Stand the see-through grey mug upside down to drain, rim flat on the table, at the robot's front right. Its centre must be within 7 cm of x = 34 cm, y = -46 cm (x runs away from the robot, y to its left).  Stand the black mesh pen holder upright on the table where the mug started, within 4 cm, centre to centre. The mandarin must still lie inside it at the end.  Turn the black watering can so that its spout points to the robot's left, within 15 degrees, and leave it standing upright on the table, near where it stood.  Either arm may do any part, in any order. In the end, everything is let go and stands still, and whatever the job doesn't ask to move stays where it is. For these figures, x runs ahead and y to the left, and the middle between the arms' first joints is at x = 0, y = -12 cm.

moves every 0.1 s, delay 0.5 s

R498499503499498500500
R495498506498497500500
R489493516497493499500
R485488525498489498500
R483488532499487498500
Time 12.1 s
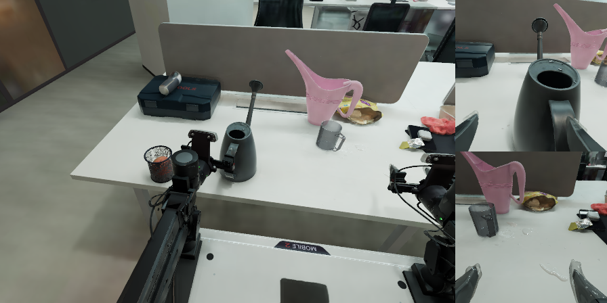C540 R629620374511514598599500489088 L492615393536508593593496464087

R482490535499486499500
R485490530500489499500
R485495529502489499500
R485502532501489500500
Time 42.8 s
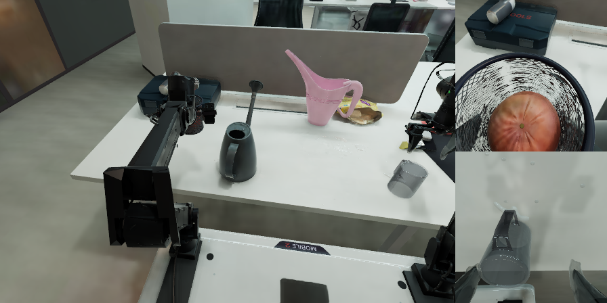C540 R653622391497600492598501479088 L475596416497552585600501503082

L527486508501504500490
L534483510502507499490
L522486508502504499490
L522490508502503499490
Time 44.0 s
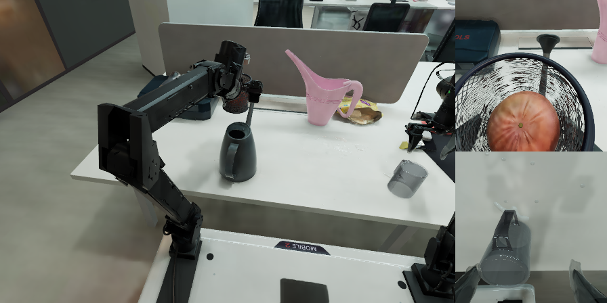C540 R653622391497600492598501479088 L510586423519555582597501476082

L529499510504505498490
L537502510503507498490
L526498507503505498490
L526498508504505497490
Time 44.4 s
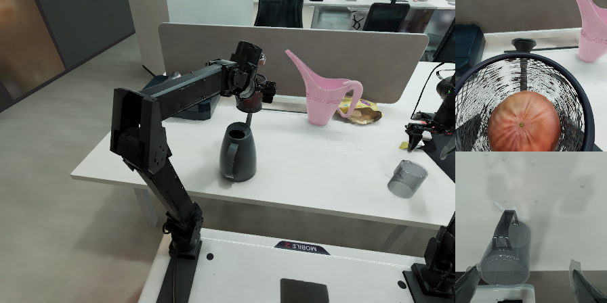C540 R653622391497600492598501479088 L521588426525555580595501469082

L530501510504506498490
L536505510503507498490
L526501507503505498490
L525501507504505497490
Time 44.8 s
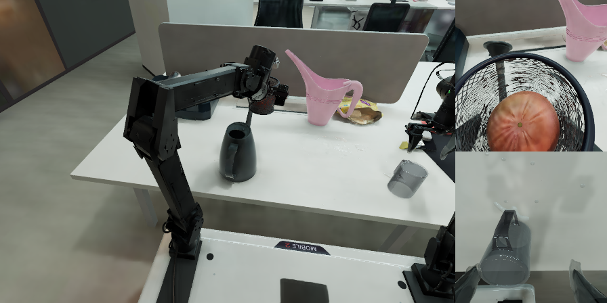C540 R653622391497600492598501479088 L532592428530555578593501463082

L529503509504506497490
L536507509503508498490
L526502506503506498490
L525502507504506497490
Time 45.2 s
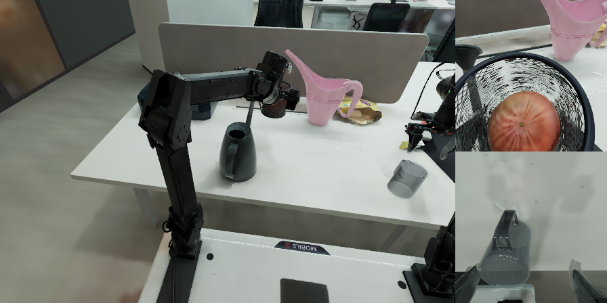C540 R653622391497600492598501479088 L542597431536555575590501456082

L529504509504506497490
L535510508503508497490
L526505505503507498490
L525503506503506497490
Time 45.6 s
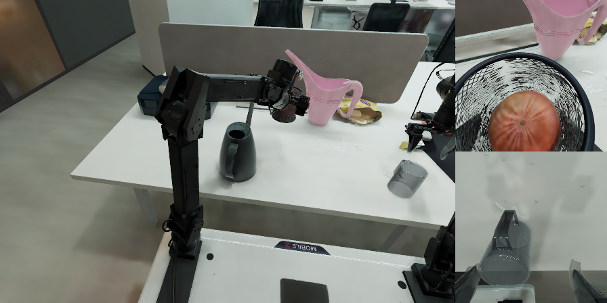C540 R653622391497600492598501479088 L552603432542556572586501449082

L528504509504506497490
L533510507503508497490
L525506504503507498490
L525504505503506497490
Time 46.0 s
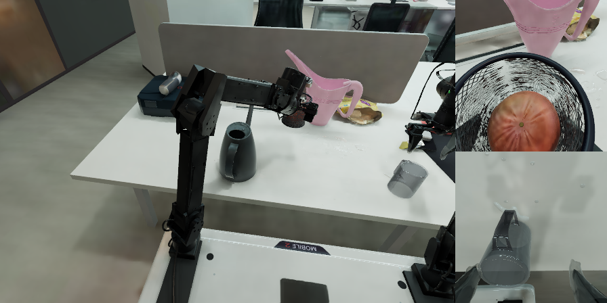C540 R653622391497600492598501479088 L562611434547556568582500443082

L529505507504506496490
L533511507504508497490
L524507503503507498490
L524505503503506497490
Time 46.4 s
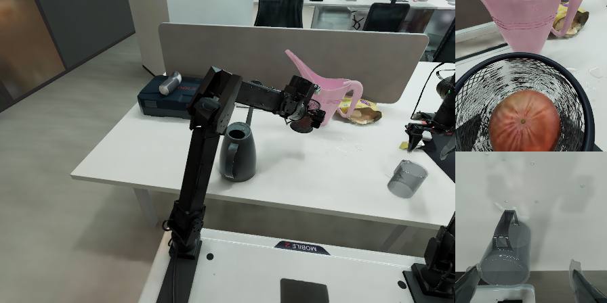C540 R653622391497600492598501479088 L571618436552556564577500436082

L529505506503506496490
L533510505503507496490
L524507502502506497490
L521507502503504497490
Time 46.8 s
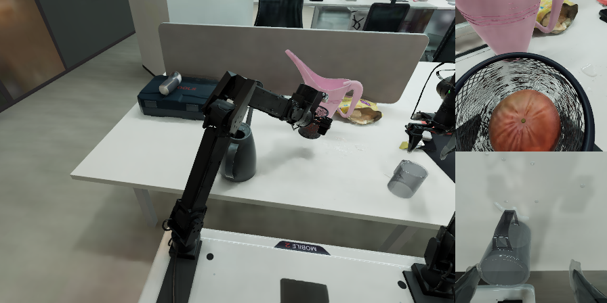C540 R653622391497600492598501479088 L581626437557556560572500431082

L522505504504503497490
L522507503503503497490
L517505502503503498490
L512501503503502497490
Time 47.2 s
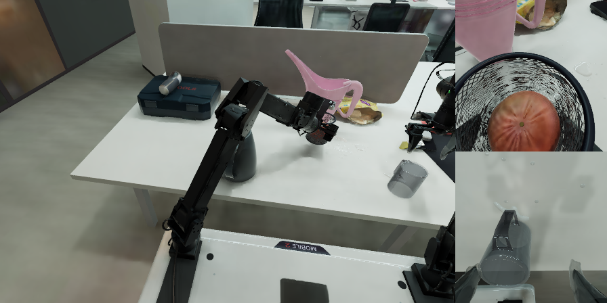C540 R653622391497600492598501479088 L590634438561556556567499426082

L509498503503501496490
L508498502503501497490
L507500501502501498490
L506503500
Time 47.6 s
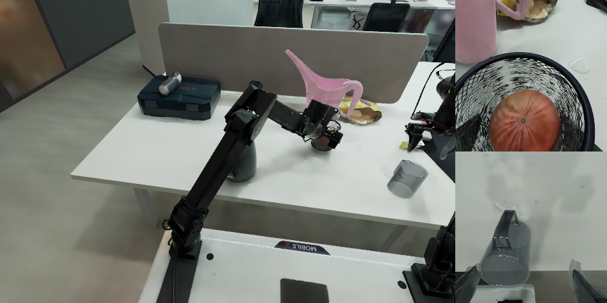C540 R653622391497600492598501479088 L596641438563556554565500424082

L504504500
L502507499
L501510498
L500510498
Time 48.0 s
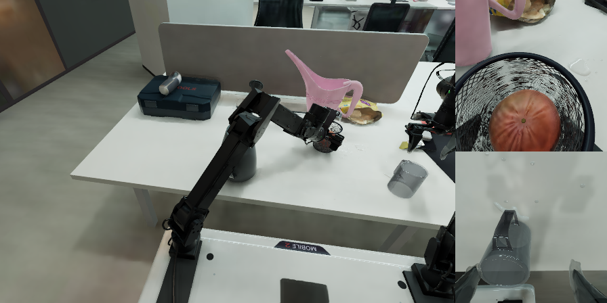C540 R653622391497600492598501479088 L598642440564553555565500424082

L499510497
L498510496
L498510496
L498510496
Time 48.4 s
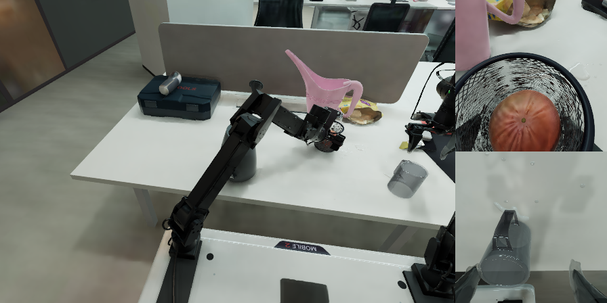C540 R653622391497600492598501479088 L599642440566550556565500424082

L498510496
L498510496
L498510497
L498509497
L498509497
L498509497
L498509497
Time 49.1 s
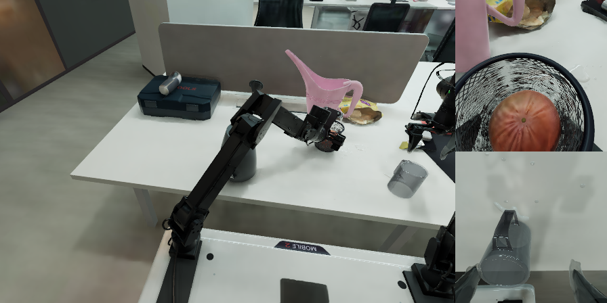C540 R653622391497600492598501479088 L600642440566550557565500424082

L498509497
L498509497
L498509497
L498509497498500502514
L498509497498500502506
L498508497
L501494501
L504483505503500496500
L504483505503500496500
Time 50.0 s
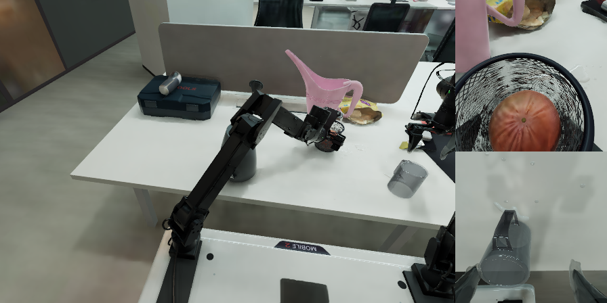C540 R653622391497600492598501479088 L600642440566549557565500424083

L501480502503500496500
L498477500503500496500
L492467495504500496500
L487458492504500495500
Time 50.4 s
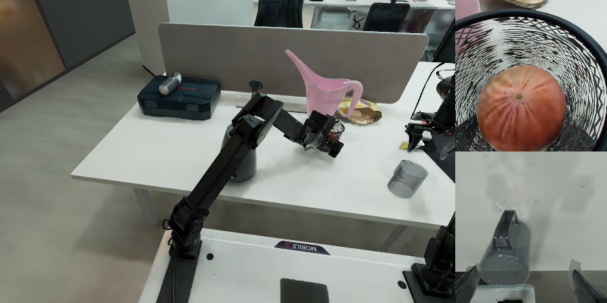C540 R654622391497600492598501479088 L598649438563556554565500424087

L480451488503498495500
L473450485502497496500
L465450485498495498500
L459452485494493500500
L454454485492491502500
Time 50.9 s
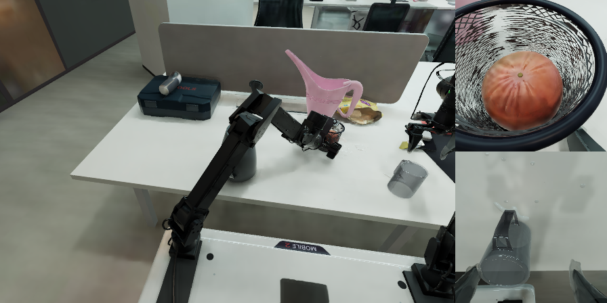C540 R653622391497600492598501479088 L593646434562558553565500424087

L451456485490489504500
L450458483489489505500
L450458481489490505500
L458463484491491503500
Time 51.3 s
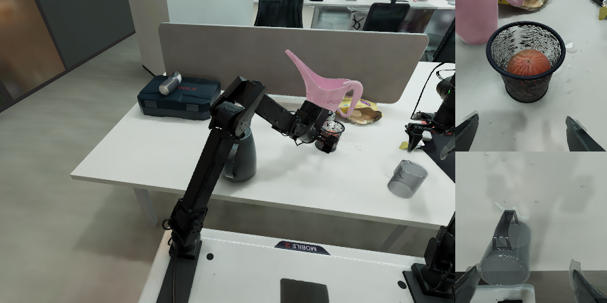C540 R653622391497600492598501479088 L581632426560561552567497426087

L465468486493492502500
L468473487494493502500
L478478492497495501500
L478478492497495500500
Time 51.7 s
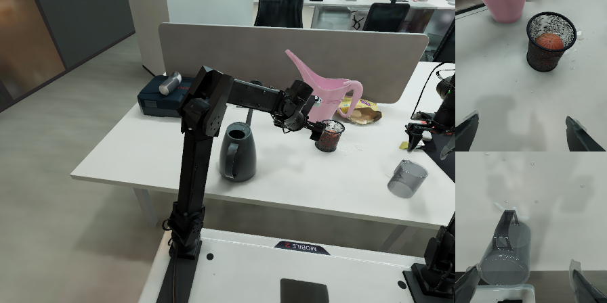C540 R653622391497600492598501479088 L562618418548574548576493435087

L472479490496494501500
L467476488495493501500
L477480492497495500500
L476484491497495501500
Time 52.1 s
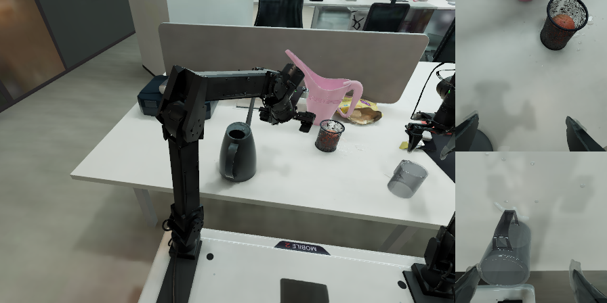C540 R653622391497600492598501479088 L549610411540581542581491442087

L471486489496494501500
L466484487495494501500
L475486492497495500500
L475489492497496500500
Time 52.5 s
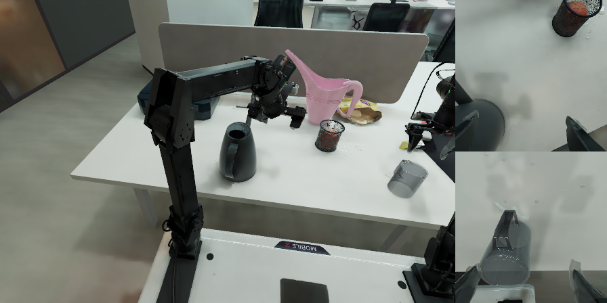C540 R653622391497600492598501479088 L539606408534586539585490448087

L470489491496495501500
L464490489495494502500
L474492492497496501500
L478492493498497501500
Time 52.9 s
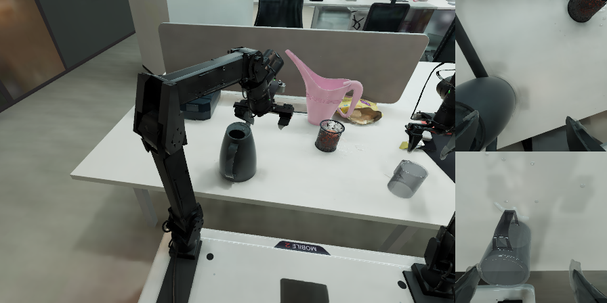C540 R653622391497600492598501479088 L528604403528590534588490454087

L478493494498498500500
L477494494498498501500
L481494495499498500500
L485495496
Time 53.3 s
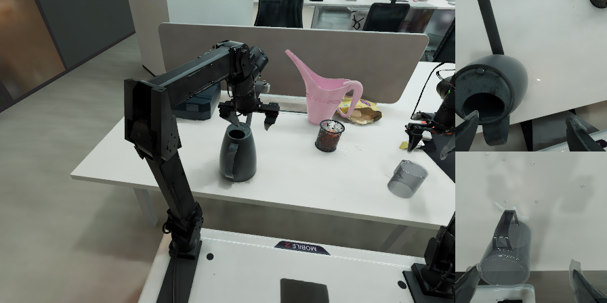C540 R653622391497600492598501479088 L516602399522593528592490462087

L492494498
L494494499501500500500
L493495500
L492495500
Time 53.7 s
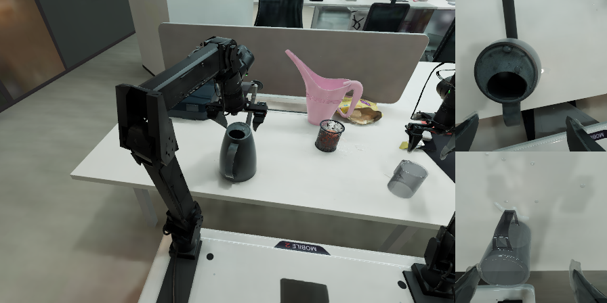C540 R653622391497600492598501479088 L508602396519595524593490465087

L493494500502499499500
L493495499
L493495499501499499500
L495495500
